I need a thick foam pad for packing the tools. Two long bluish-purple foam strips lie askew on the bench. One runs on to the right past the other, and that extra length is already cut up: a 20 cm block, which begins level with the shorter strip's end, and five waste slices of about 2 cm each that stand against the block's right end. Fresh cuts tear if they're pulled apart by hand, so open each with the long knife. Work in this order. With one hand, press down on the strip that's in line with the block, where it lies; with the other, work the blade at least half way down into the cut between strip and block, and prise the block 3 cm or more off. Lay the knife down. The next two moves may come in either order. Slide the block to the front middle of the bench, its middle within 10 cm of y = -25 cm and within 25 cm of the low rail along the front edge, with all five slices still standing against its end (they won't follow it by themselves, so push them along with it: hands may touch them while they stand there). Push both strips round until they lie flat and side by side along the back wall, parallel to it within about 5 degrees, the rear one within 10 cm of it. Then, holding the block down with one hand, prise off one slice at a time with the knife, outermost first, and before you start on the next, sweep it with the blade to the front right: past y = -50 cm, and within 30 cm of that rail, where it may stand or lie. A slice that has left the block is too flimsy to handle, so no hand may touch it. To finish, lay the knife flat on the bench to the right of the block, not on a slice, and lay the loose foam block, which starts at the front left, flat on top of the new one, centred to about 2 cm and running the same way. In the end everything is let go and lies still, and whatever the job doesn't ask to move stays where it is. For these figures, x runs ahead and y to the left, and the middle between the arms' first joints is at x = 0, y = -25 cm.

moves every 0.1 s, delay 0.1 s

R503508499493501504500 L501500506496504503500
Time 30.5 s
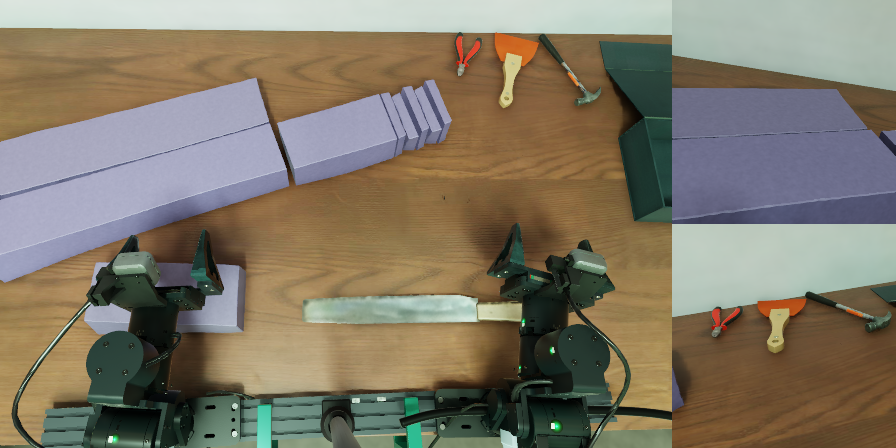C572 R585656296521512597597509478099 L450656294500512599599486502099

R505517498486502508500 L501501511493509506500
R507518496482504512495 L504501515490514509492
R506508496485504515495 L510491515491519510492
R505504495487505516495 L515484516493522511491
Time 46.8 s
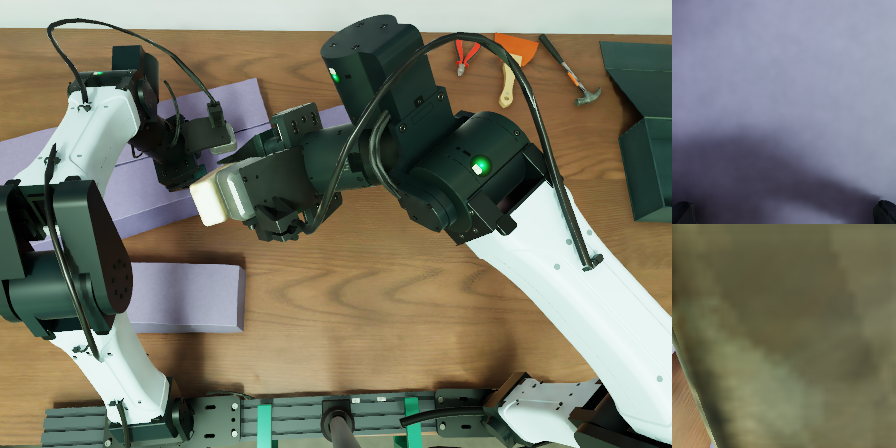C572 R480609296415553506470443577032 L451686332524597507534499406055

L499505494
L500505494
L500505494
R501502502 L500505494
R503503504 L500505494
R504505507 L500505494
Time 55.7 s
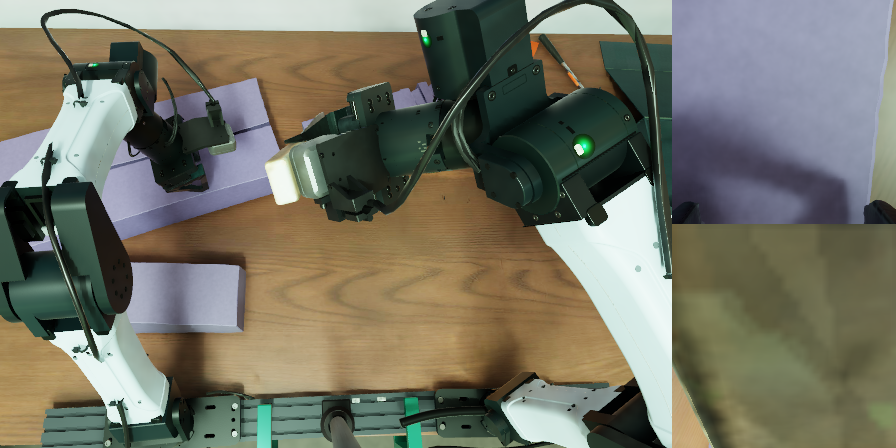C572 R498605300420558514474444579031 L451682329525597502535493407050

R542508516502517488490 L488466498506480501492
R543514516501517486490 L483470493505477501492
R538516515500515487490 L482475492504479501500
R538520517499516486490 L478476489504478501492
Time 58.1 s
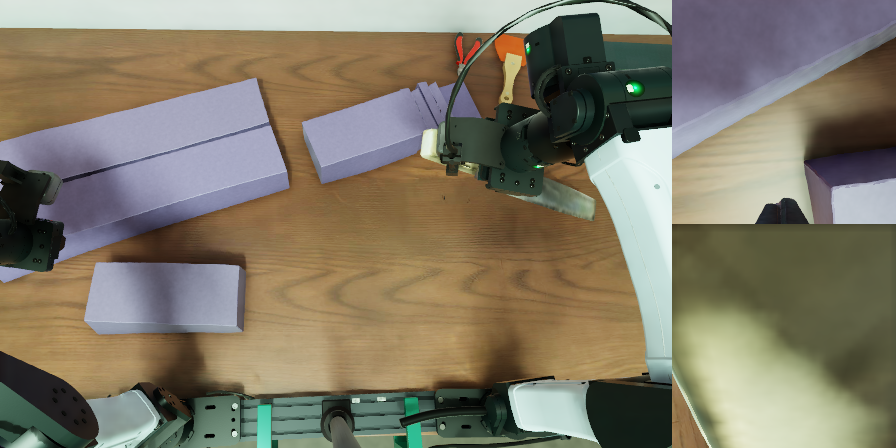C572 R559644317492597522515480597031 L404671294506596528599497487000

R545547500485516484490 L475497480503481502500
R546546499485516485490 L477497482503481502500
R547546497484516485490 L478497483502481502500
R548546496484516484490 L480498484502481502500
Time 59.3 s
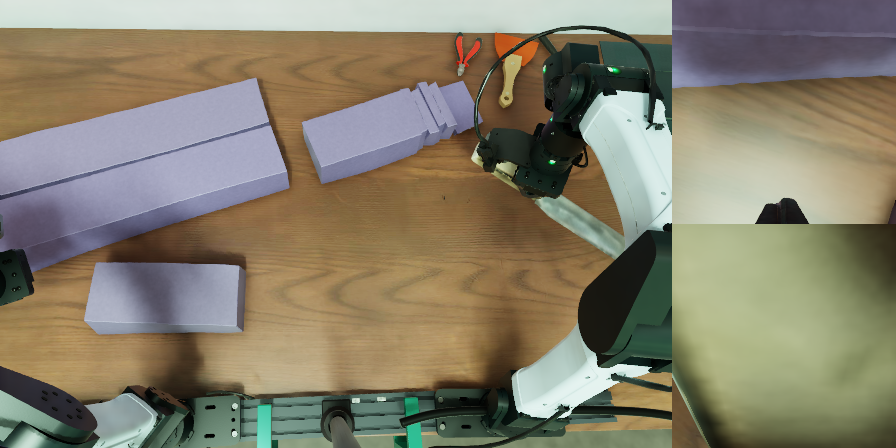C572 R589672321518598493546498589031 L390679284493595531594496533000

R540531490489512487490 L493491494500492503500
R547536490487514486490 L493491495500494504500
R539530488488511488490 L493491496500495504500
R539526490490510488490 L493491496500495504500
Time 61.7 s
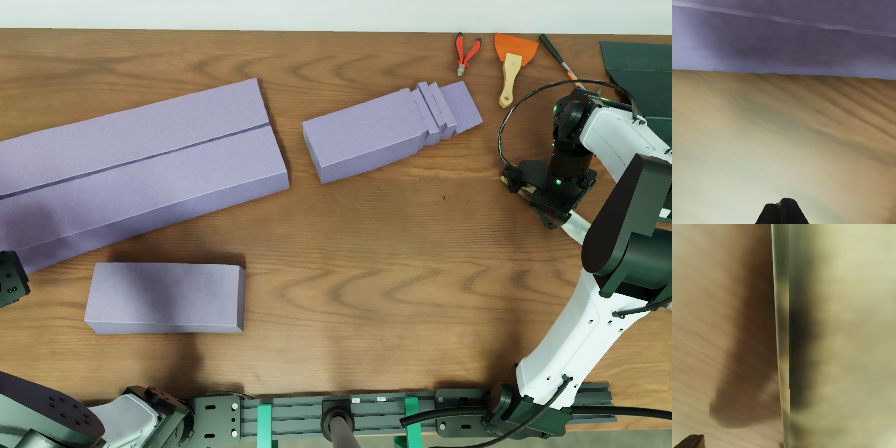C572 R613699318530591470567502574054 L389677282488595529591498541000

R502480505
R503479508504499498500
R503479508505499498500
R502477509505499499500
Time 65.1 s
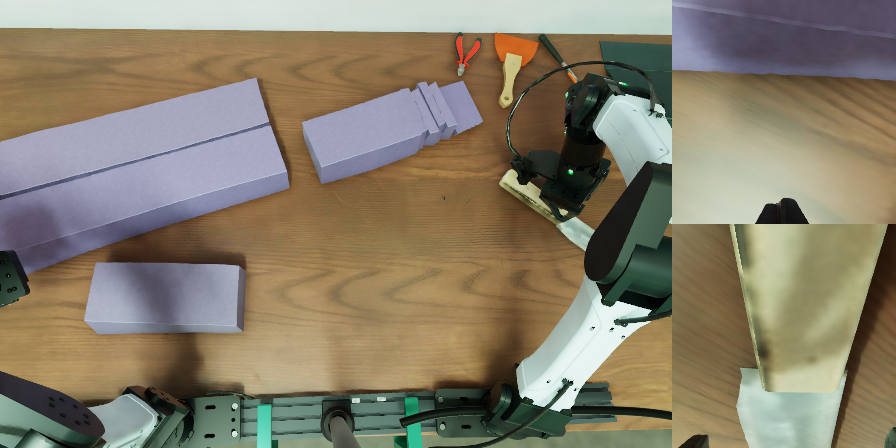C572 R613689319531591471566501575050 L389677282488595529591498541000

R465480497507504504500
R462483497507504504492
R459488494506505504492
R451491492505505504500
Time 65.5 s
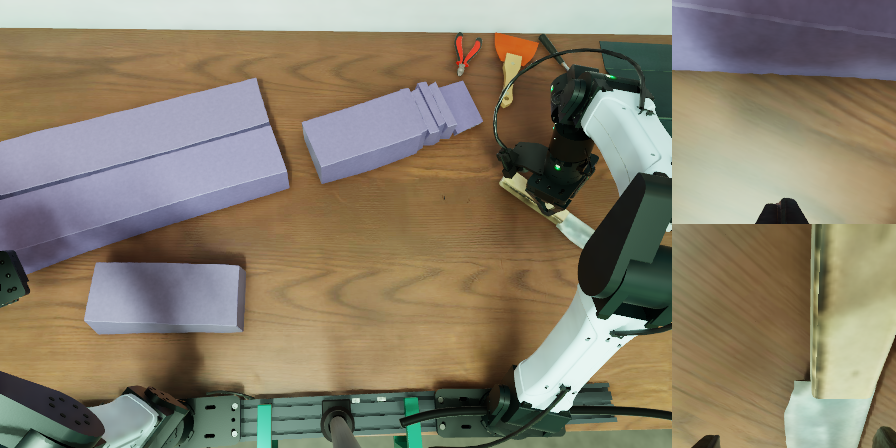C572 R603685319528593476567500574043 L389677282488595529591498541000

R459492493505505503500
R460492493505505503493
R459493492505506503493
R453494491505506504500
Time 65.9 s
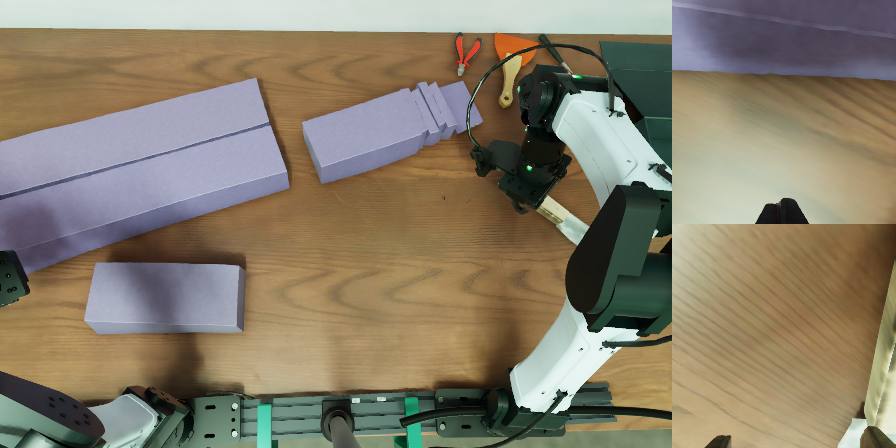C572 R590683319525595479568499573036 L389677282488595529591498541000

R461494492504505504500
R461495492504506504493
R460496491504506503493
R453497490504505503500
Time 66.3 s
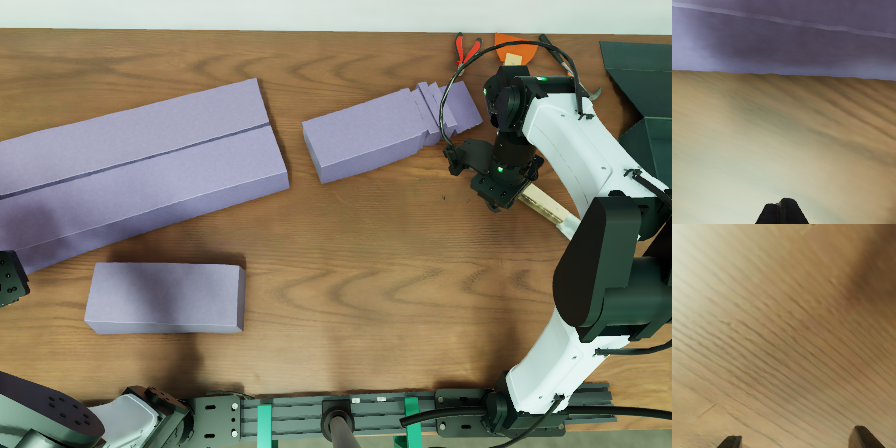C572 R578683319521596481569498572030 L389677282488595529591498541000

R461496491504505503500
R462497491504506504492
R461497492505506504492
R455498492505506504500
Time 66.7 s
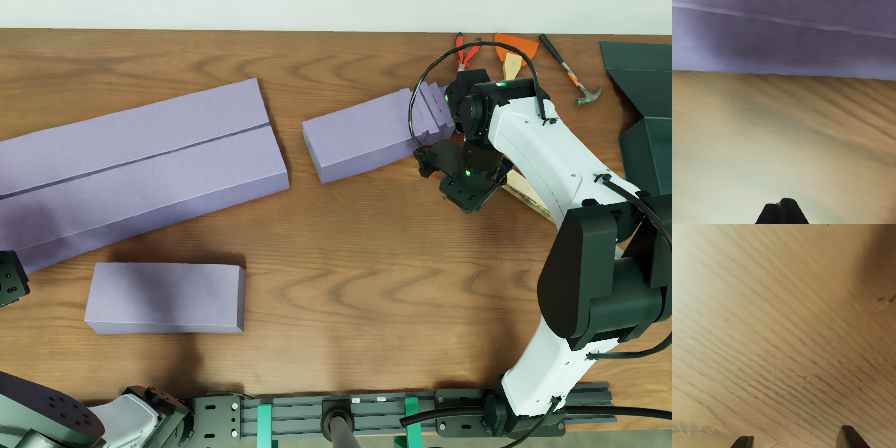C572 R565683317519597483570499571022 L389677282488595529591498541000

R462498492504505503500
R462499493505506504493
R460499495505506504493
R454500494505506504500
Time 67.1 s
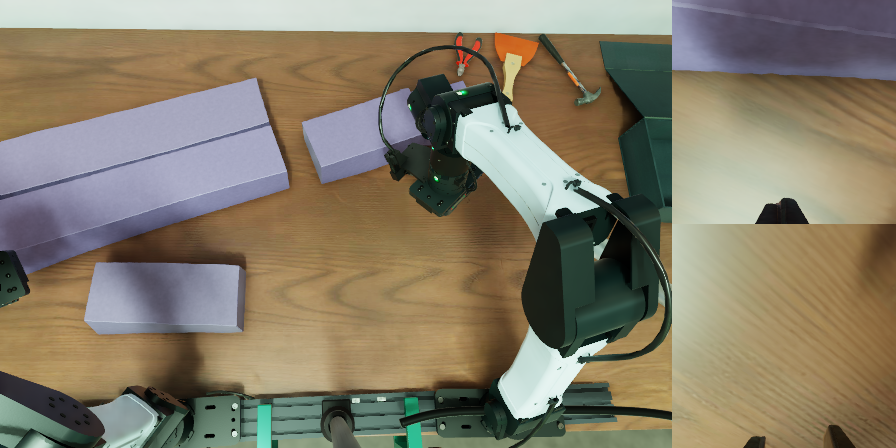C572 R553683316517598486571498570015 L389677282488595529591498541000

R462500495504505504500
R462501498505506504494
R459502500505506504494
R453504500505506504500
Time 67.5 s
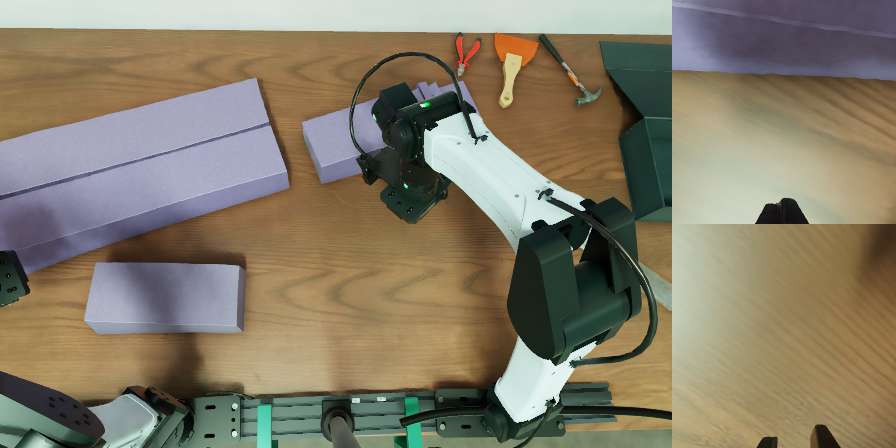C572 R541683314514598489572497569008 L389677282488595529591498541000

R461505499503505504500
R462507498502506504494 L500506500
R459507499503506504494 L500511500
R452508499504506504500 L501517500
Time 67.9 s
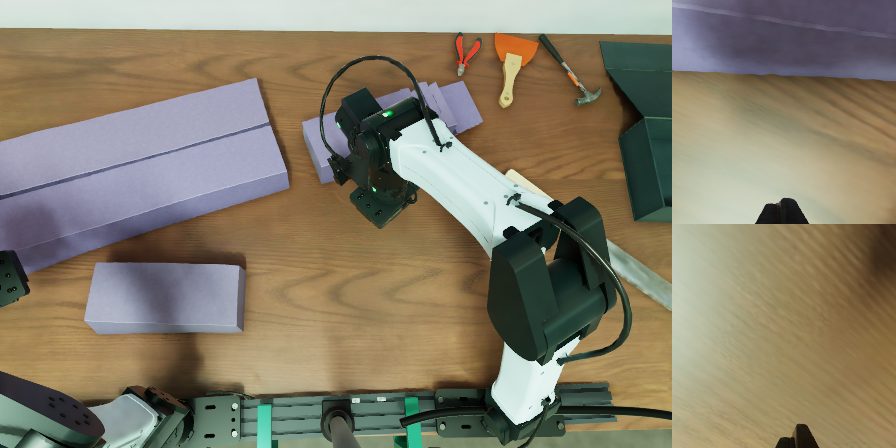C572 R529684314511599493573497568000 L388677282487595530591499541000

R461507497503505503500 L504519497
R462507498503506504500 L508525495498500497500
R460508500504506504500 L508527495498500497500
R453509500504506505500 L509529495497500496500
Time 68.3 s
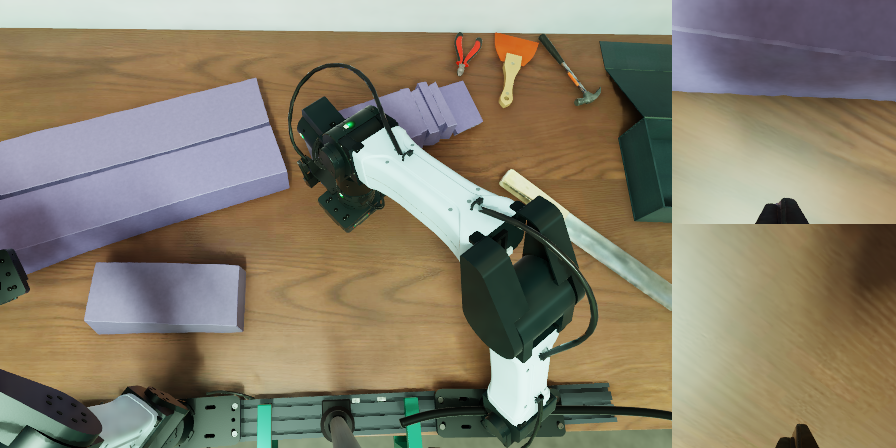C572 R517686314508600496575496566000 L386679284485593532591501541000

R461508497503505504500 L509526495497500496500
R462509498503505504500 L509526495497500496500
R460509500504506504500 L508526496498500496500
R453511500505506505500 L509528496497500496500
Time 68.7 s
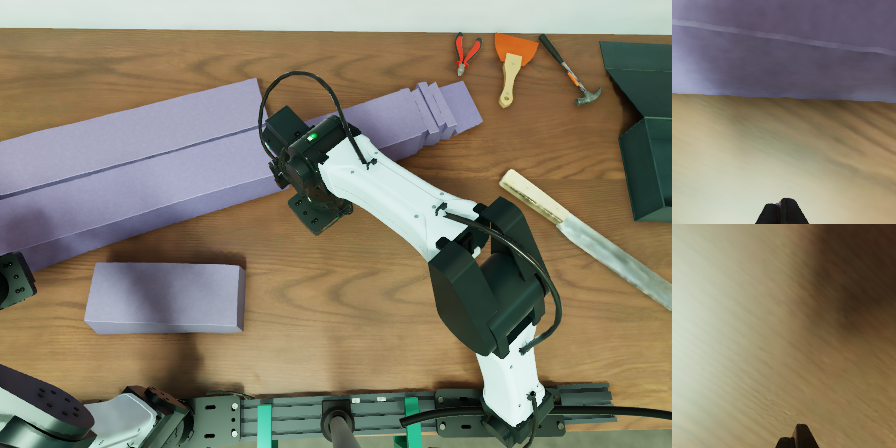C572 R505688314505600500576496565000 L386684284485594532591501541000

R463510498504505504500 L510525496497500496500
R464511500504505504500 L510525496497499496500
R462511504506506505500 L508526498498499497500
R456513505507507506500 L509528498497499496500
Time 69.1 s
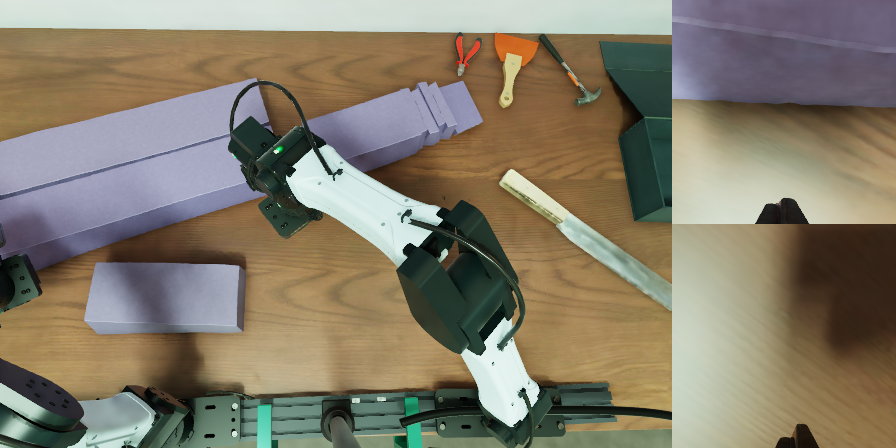C572 R492691314500600504578497563000 L385688284485593532591501541000

R465512500505506504500 L510526496497499496500
R468514508508507506500 L508524499497499496500
R468515518511508508500 L506524503497499496500
R471515520512509508500 L506524504497499496500
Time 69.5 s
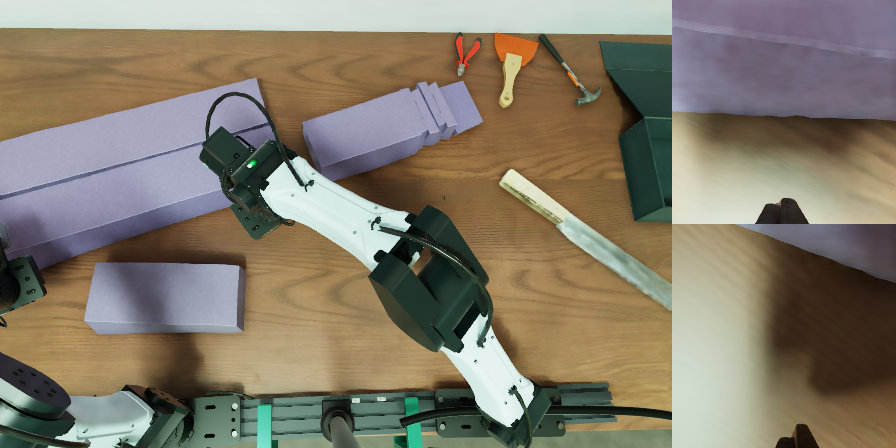C572 R479695316492599512580500560000 L384693285485594532591501541000

R480512516507507503500 L501517513499499497500
R486507515504505500500 L496510521500500499500
R488503518503503500500 L490505531502500500500
R489502521504502501500 L487503535503500501500
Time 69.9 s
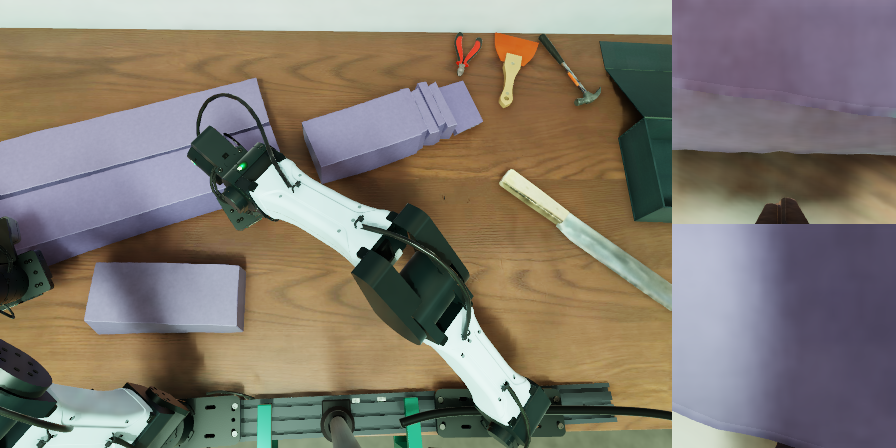C572 R472698322487597519583500556000 L384697289488594531592499540000

R490503522504501501500 L487503538503500501500
R492504525505501501500 L488504540504500501500
R494505528506501501500 L488504543504500501500
R494504530507501502500 L489504543504500500500
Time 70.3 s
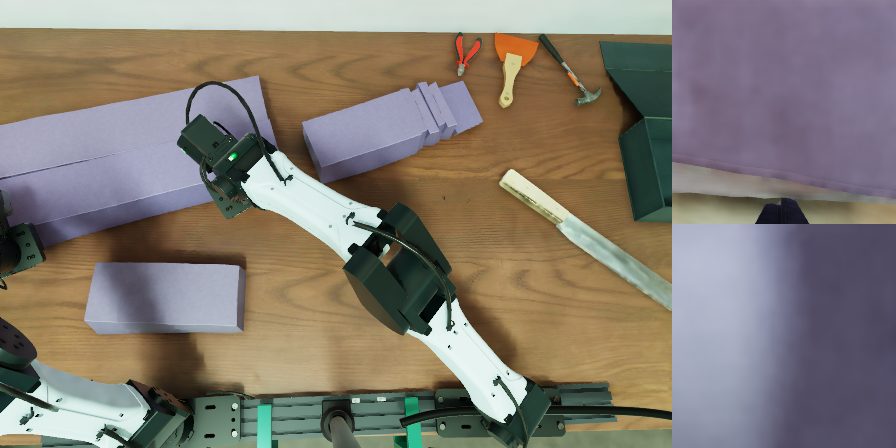C572 R467697328484596522583501556000 L378697302486592536593500538000

R497504525506501501500 L492505534
R497503526507501502500 L494505534503500500500
R495502529509501503500 L493505538503500500500
R495502527509501503500 L495506536503500500500
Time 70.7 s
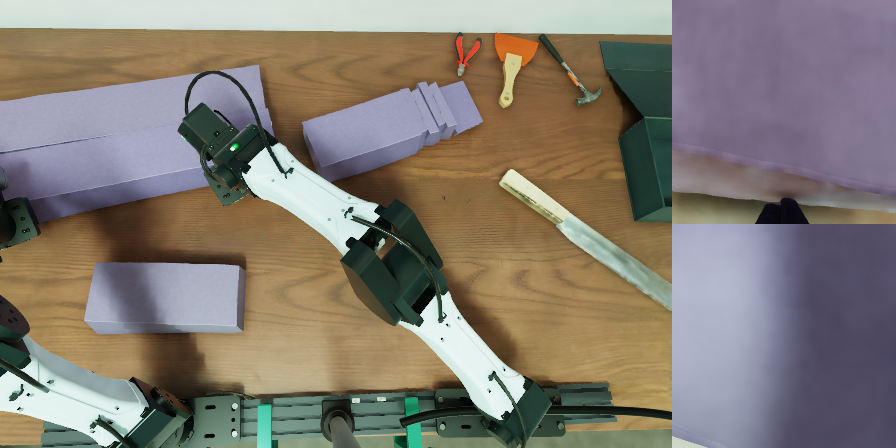C572 R465698335480594527583502556000 L373696313485591539593500536000

R496503527510501503500 L495506537503500500500
R496503529511500504500 L495507539503500499500
R498504526510500503500 L496507536503500499500
R502508525510501503500 L498508536503500499500
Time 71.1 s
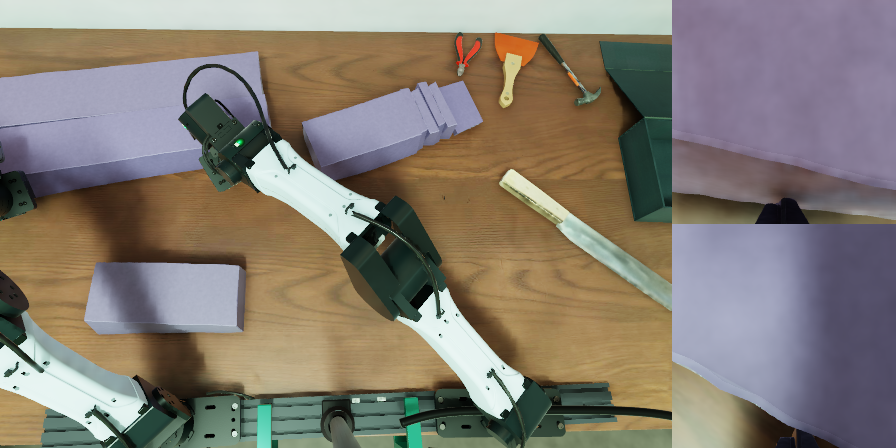C572 R461695344472589537582502557000 L369696326483588544594501534000

R503512525511501503500 L498508538503501499500
R506515518508501501500 L500508533
R507512519509501501500 L502509534502501498500
R505508522511502503500 L502509536502501498500
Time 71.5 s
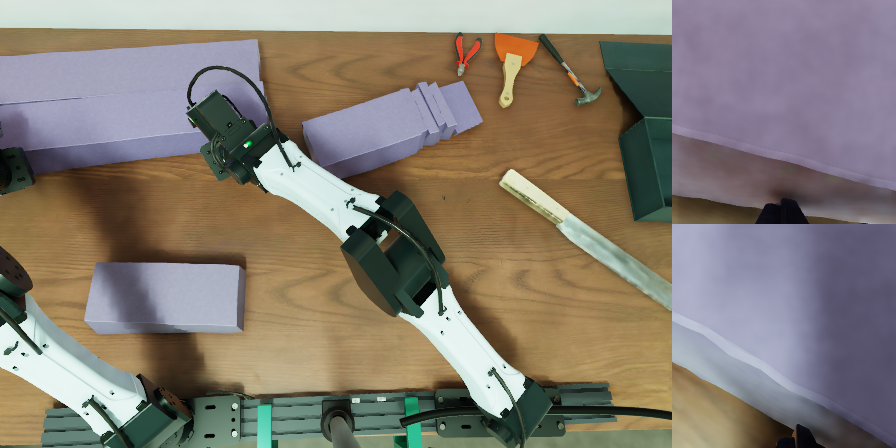C572 R458696351465581547581502558000 L366695337482586548594501533000

R507508517508502502500 L503510529
R509509515507502501500 L505511526501500498500
R507508515507502502500 L505511524
R507507515508502502500 L504511524501500498500
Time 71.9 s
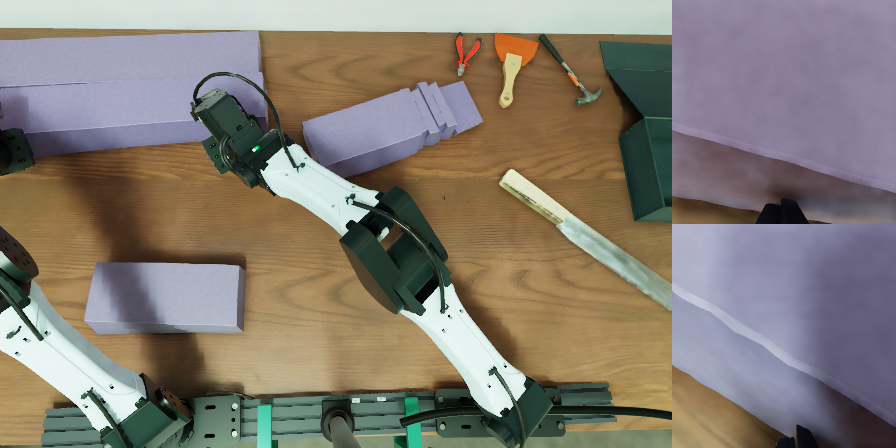C572 R457696357459573555581502558000 L364695346482584550595501531000

R508509510505502501500 L506512518
R509512508504502500500 L506512515
R508511507504502500500 L506512514
R508511507504502500500 L507513514500500498500
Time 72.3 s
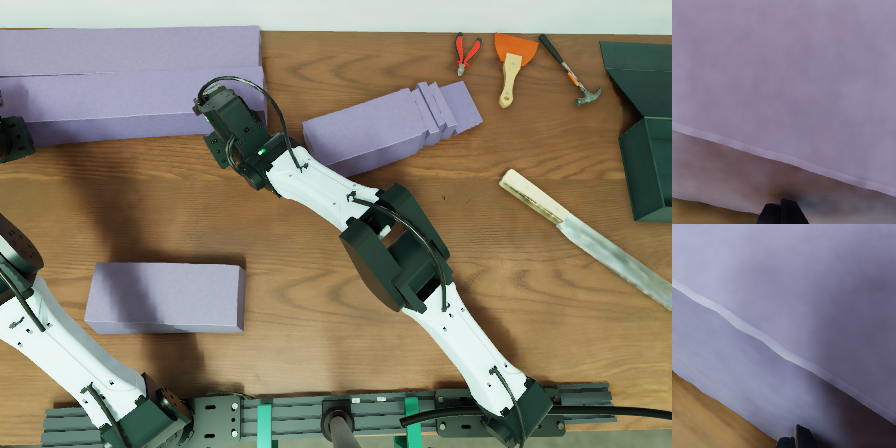C572 R456695361455567560581501559000 L363694352482584552595501531000

R508512507503502499500 L507514512
R508512507503502499500 L507513512
R508513507503503500500 L507513513
R509516507502503499500 L507513512499500498500
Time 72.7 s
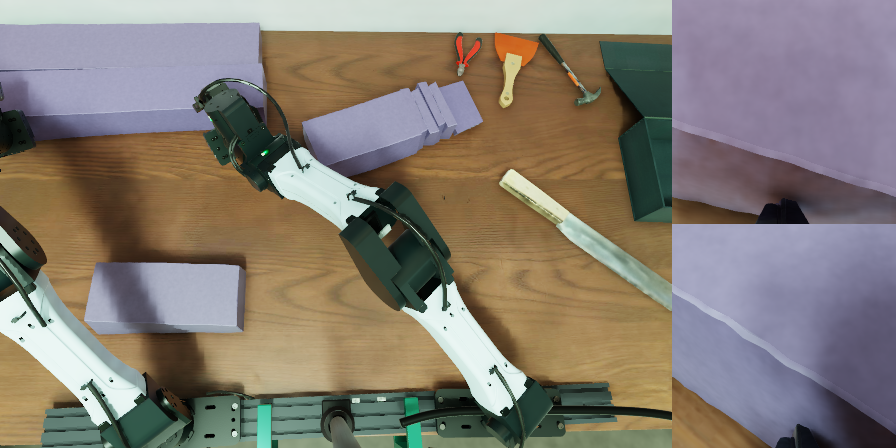C572 R456693363453562563581501559000 L363694355482583553595501531000

R510519504500503498500 L507514509
R510519502500502497500 L508514506
R509517502500502498500 L508515503498500497500
R509517501499502497500 L508515503498500497500
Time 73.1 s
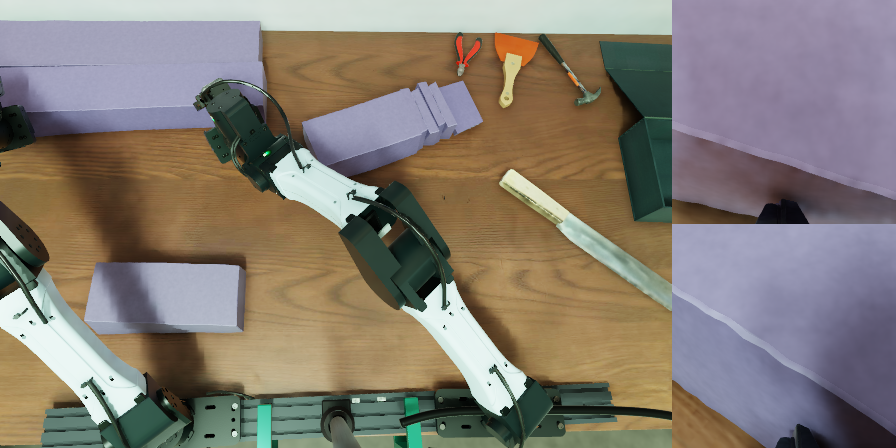C572 R456693364452560564581501559000 L363694357482582554595501530000

R509517501499503497500 L508514503499500497500
R509515501499502498500 L508514503
R506511500 L508512502
R503505500 L506509502
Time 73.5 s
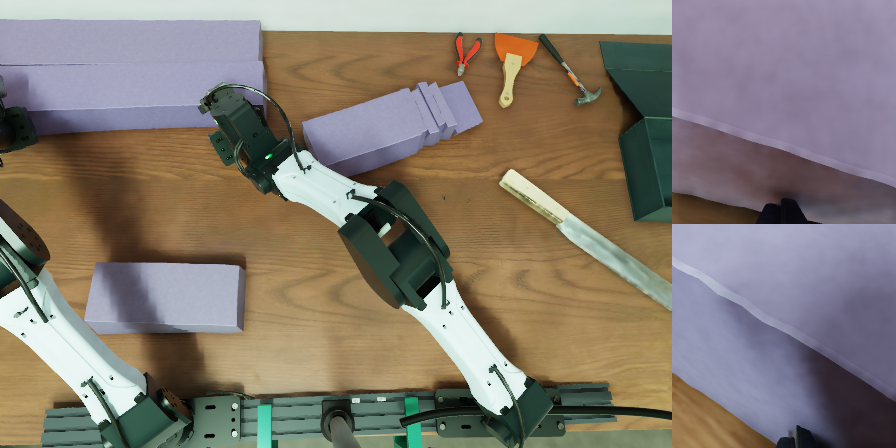C572 R458697364454561565582500558000 L363696357483583553595500530000

L504506501
R498497499 L502503500
R498498499 L501502499
R498498499 L501502499
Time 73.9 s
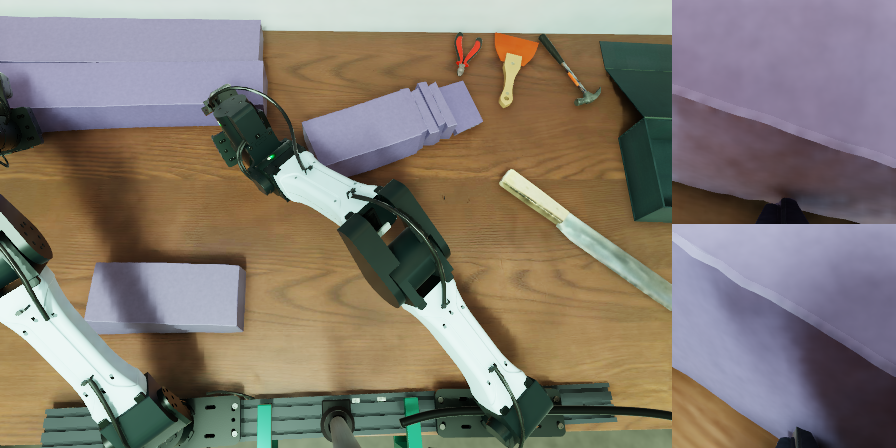C572 R459698364455562565582499557000 L364697358484583553595499530000

R498498499 L501502499
R498498499 L501502499
R498498499 L501502499
R498498499 L501502499
R498498499 L501502499
R498498499 L501502499
R498498499 L501502499
R499498500 L501502499
L500502499
R499498500 L500501499
R499498500
R499498500
hold
R508480488
R516461476
R528443469496499496500
R533426471493498494500
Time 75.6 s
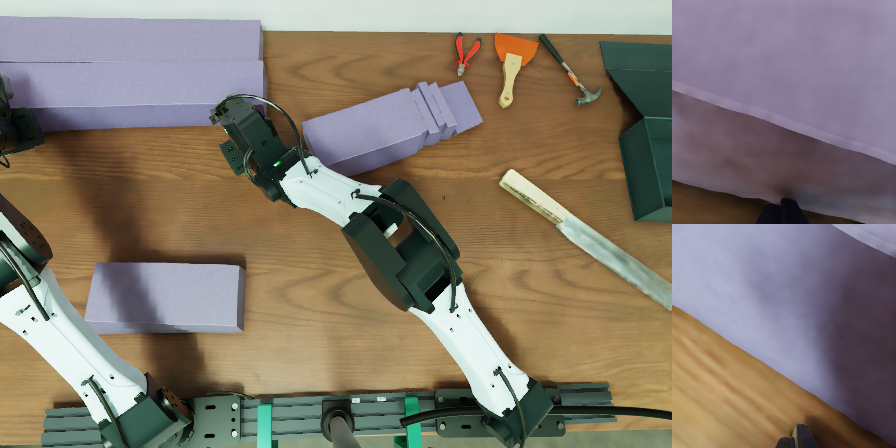C572 R464698359458566562582498557000 L365698358484583553595499530000

R520435484497498497500
R518446489498498499500
R527466488495498496500
R536473485492498494500
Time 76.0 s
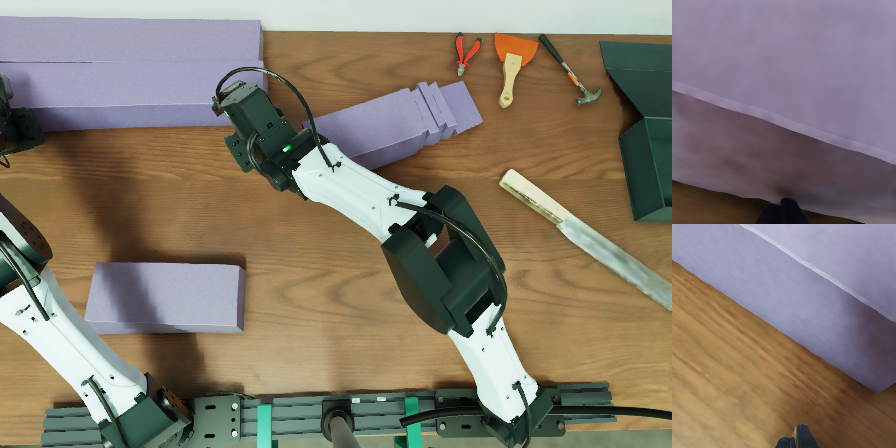C572 R471683351463574556581497558000 L365698358484583553595499530000

R527470491496498497500
R527465492497498498500
R531468488496497497500
R538470486494497496500
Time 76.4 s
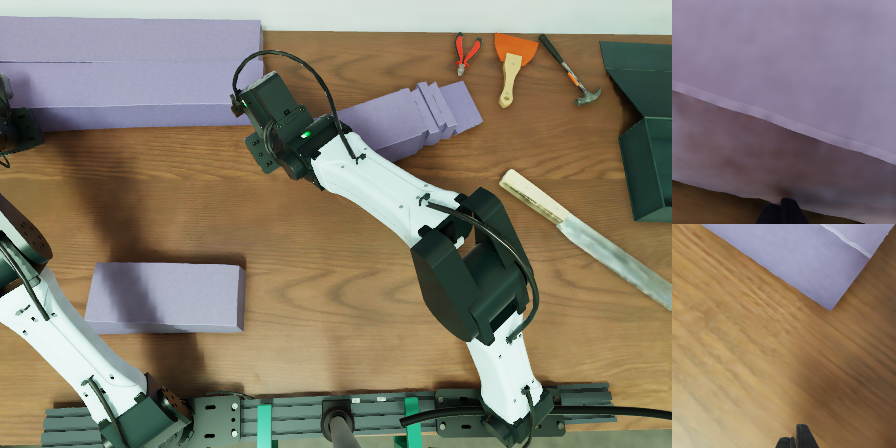C572 R482679347469582548580496559000 L365698358484583553595499530000

R529472492497497498500
R529474492497497498500
R533478488495496497500
R540479485494496496500
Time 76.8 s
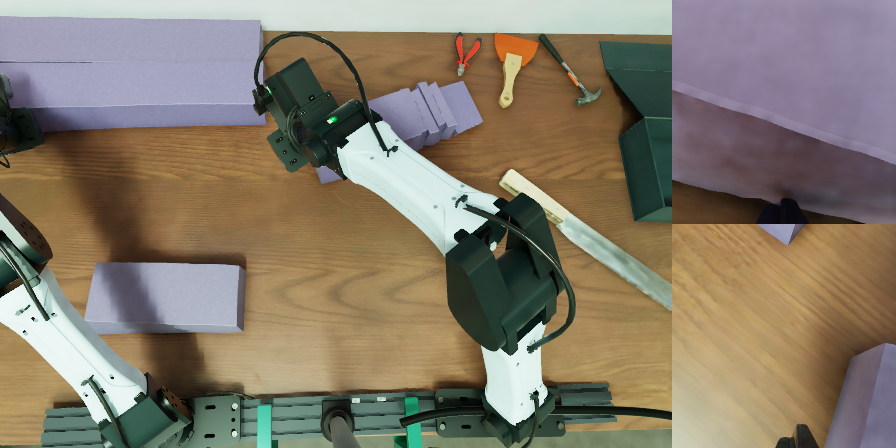C572 R492675344474587541579495561000 L365698358484583553595499530000

R530478491497497498500
R530479492498497498514
R533482489496496497508
R541484487494496495500
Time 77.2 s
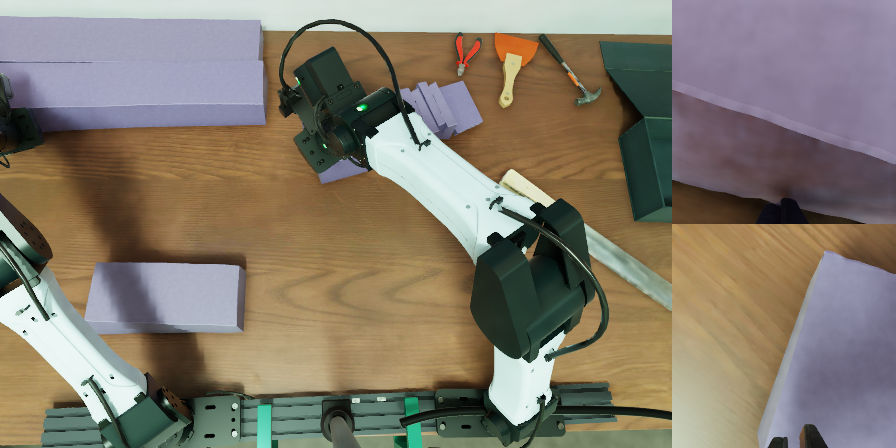C572 R504673340479591534578495562007 L365698358484583553595499530000

R532484492497497498500
R531484492497497498512
R534487488496496497512
R541488488495496496506
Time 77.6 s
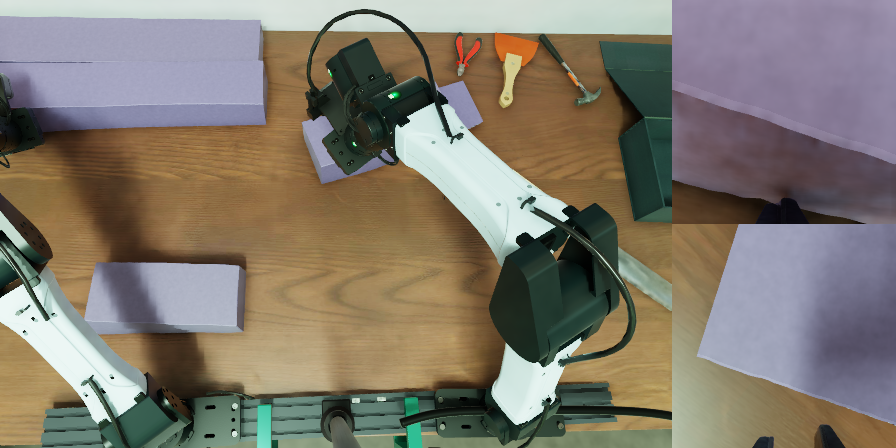C572 R515672338484595527577495564015 L365698358484583553595499530000

R532487492497497498500
R531487492497496498514
R534489489496496497514
R541491488495496496506
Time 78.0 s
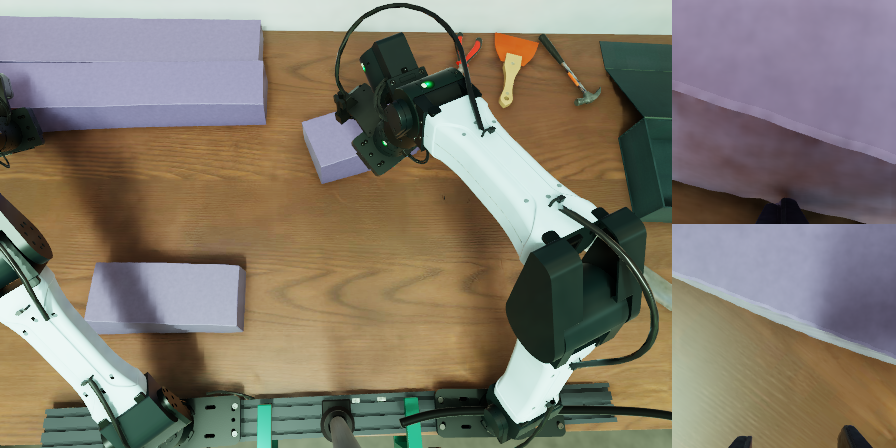C572 R527671335489597520576495565028 L365698358484583553595499530000

R532490491497497497500
R531491492497496497514
R534492490496496497514
R542493490495496496507
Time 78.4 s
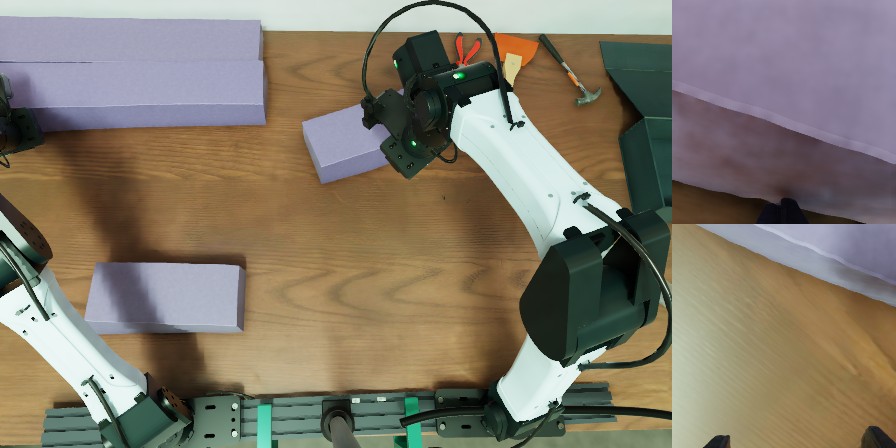C572 R538672333494599513575496566041 L365698358484583553595499530000

R533492492497497497500
R532493492497496496513
R536494490496496495513
R544496490495496494507
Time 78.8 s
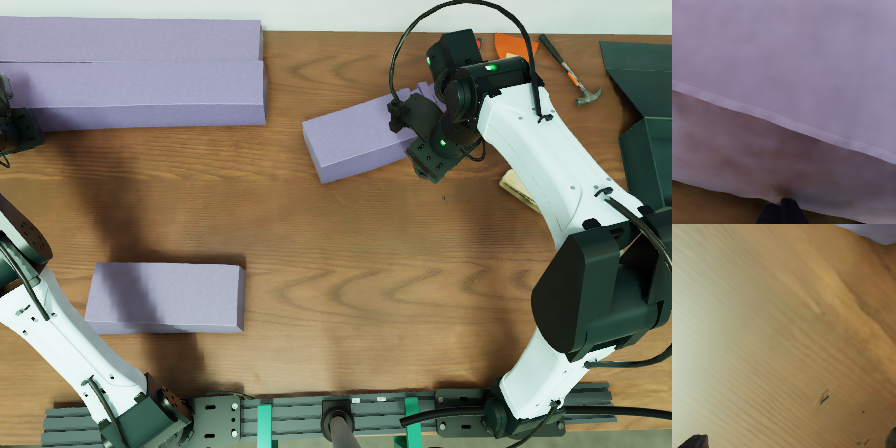C572 R549673332498600507573497568054 L365698358484583553595499530000

R535495493497497495500
R535497493496496494514
R537500491494496493513
R545502492493496492506
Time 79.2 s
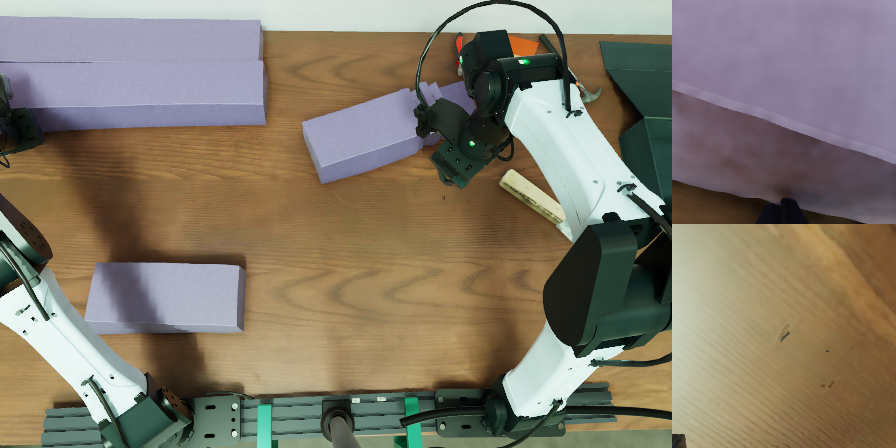C572 R561673330502600501572497569068 L365698358484583553595499530000

R536502495495497494500
R536505496494496493500
R538506496492496493500
R545508496491496492500
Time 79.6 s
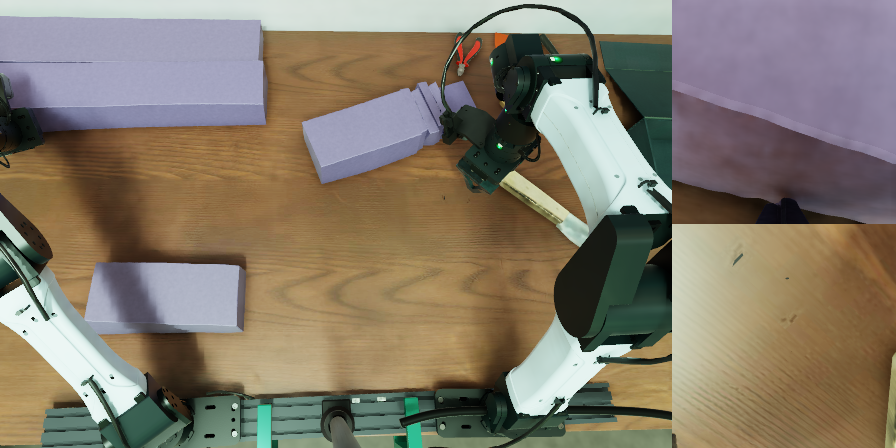C572 R573674327508600495571498570071 L365698358484583553595499530000

R536504500494497493500
R536503500494496492500
R538503500493496492500
R544505500492496491500
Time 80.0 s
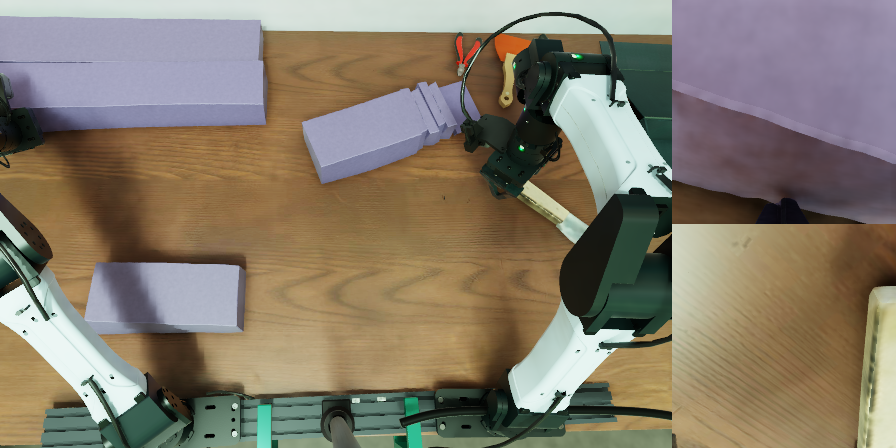C572 R584677326515598487570499572071 L365698358484583553595499530000

R538505499493497492500
R532503500493496492500
R527501500494496493500
R526501501494497493500
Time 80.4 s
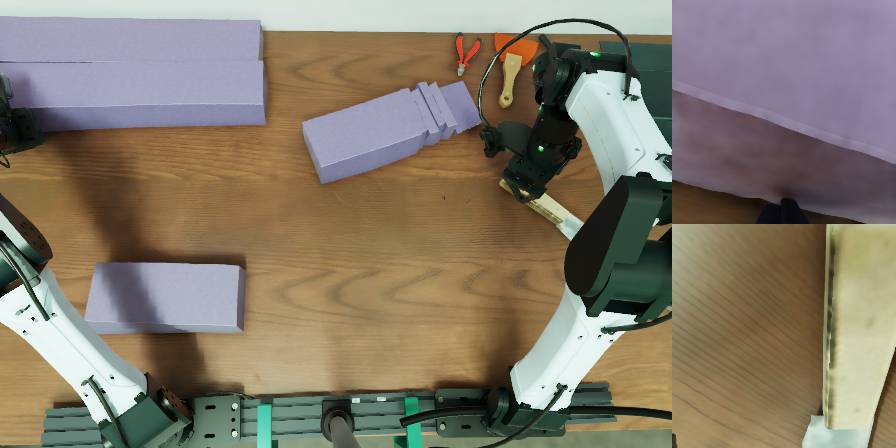C572 R595680326522595480568500573071 L365698358484583553595499530000

R524501500494497494500
R521501501495498495500
R518500501496498495500
R516500500497498496500
